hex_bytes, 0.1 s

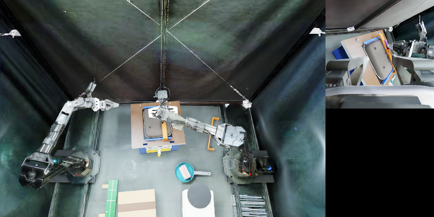R 15 1018 488, -5 85 52, -100 -1 -9, 0. L -229 931 479, 86 41 29, 50 -79 -36, 42. Camera 1238, 2 90 45, 100 -2 0

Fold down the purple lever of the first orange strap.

8587927A282481F806CA4800800800800800800505
